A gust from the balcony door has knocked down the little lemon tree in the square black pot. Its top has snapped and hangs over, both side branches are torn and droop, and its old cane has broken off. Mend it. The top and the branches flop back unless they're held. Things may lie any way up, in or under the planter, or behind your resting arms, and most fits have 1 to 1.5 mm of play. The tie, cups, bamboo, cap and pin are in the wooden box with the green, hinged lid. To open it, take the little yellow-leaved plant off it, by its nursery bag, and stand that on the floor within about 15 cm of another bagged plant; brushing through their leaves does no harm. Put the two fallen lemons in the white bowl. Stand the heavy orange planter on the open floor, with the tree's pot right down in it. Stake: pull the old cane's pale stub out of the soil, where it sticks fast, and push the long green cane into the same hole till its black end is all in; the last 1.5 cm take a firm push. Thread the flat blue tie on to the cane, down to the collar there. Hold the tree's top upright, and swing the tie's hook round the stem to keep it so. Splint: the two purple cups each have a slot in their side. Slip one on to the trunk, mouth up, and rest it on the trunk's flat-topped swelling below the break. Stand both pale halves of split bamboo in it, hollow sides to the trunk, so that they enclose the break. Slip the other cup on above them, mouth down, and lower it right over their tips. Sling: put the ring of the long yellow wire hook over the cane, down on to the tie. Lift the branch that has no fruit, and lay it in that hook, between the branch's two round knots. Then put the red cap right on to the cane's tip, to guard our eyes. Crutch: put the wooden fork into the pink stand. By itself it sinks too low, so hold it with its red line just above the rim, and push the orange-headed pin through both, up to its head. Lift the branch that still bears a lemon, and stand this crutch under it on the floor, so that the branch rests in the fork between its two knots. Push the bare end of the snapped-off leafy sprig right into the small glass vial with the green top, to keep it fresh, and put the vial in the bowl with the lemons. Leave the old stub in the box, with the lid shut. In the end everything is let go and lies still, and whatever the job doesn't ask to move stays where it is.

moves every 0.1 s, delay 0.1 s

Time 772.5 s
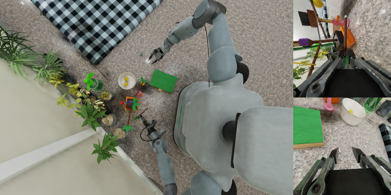C587 R508801341439569461424463554044e582664356 L487789226448551569534586462007e540689108

R495500509494516507500
R495501510494516506500
R494501509493516507500
R494501509493516507500e516521489
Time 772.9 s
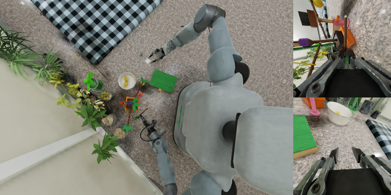C587 R505801344424559471443464574044e585670354 L487789226448551569534586462007e540689108

R496503509493516506500e529525484
R495502512493518507500
R494502513493518507500
R495502512493518507500
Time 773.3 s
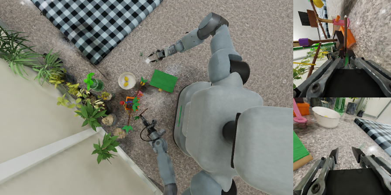C587 R503802346414549484465468588044e594679347 L487789226448551569534586462007e540689108

R495502514493518507500
R495503513493518507500e524530468
R495503515493518507500e520530466
R496503516493518507500
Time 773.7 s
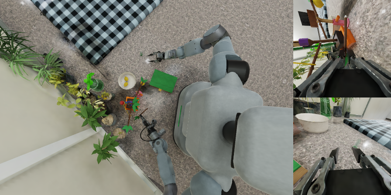C587 R501803349408539500490477597044e604690336 L487789226448551569534586462007e540689108

R496503517494518507500
R496504513494517507500e507526465
R497504512494516506500
R498503513494515505500
